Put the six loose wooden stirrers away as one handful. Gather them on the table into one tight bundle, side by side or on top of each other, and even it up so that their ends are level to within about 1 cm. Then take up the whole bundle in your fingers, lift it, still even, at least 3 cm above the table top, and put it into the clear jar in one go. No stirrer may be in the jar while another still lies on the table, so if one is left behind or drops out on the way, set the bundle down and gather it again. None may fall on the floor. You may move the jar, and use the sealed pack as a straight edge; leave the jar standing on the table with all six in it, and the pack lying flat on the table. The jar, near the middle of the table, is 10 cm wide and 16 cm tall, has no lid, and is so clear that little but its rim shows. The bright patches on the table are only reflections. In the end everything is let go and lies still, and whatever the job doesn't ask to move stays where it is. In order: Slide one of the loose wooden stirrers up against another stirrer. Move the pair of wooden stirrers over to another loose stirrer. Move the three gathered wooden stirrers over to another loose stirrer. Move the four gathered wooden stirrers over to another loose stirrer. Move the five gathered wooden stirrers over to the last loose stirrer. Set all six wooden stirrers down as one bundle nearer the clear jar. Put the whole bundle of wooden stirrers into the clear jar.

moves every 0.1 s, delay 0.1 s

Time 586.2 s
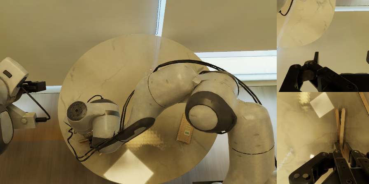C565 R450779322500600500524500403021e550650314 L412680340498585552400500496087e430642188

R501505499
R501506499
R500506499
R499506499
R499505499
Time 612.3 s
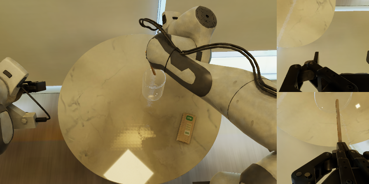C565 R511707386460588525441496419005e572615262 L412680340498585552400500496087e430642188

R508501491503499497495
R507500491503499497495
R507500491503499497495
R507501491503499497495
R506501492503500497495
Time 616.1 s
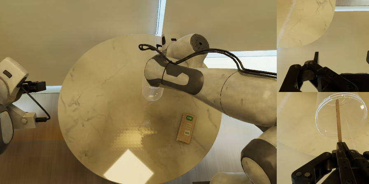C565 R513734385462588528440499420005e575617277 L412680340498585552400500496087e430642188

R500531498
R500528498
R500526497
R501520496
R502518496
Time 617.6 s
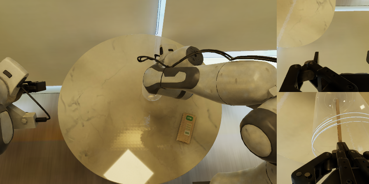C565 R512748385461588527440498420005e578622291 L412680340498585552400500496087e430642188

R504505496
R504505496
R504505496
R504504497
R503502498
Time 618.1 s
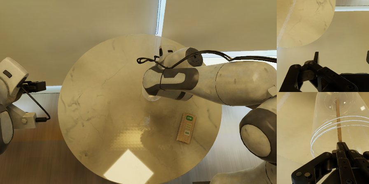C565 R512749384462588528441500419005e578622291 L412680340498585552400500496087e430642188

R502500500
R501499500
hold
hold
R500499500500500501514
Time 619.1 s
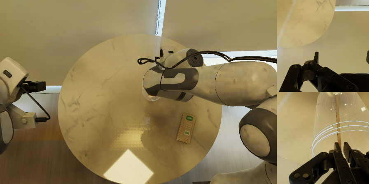C565 R513750384462588528441500419013e577621290 L412680340498585552400500496087e430642188

R515463488
R522448480
R526435475498499499540
R528426471499499498540
R523433472499499497540
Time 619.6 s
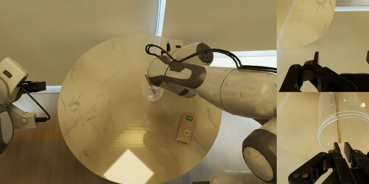C565 R518734383460587528440499420026e574617275 L412680340498585552400500496087e430642188

R520444474499499497540
R514465479499499497540
R510483484498500499540
R506496488497501500533
R504501491496501501524
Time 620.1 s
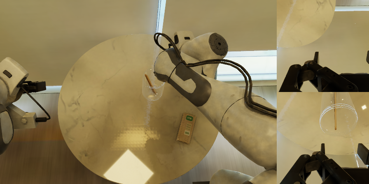C565 R523719378462588530442503419073e568615255 L412680340498585552400500496087e430642188

R503502493496501501514
R502501494496501501505
R501500495
R500499497
R500498498
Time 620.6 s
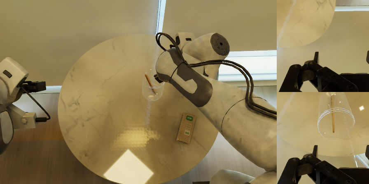C565 R523720377462588528442500419087e568615254 L412680340498585552400500496087e430642188

R500498500
hold
hold
hold
hold
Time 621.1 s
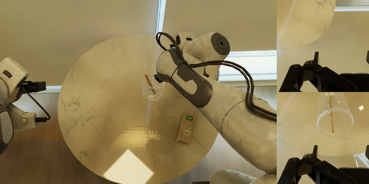C565 R523719376462588528441500419087e567615253 L412680340498585552400500496087e430642188

hold
hold
hold
hold
hold
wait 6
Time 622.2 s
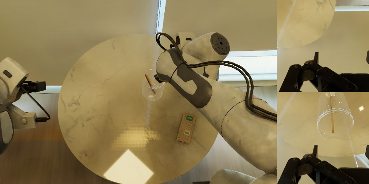C565 R524719376462588527441500419087e567615253 L412680340498585552400500496087e430642188

done
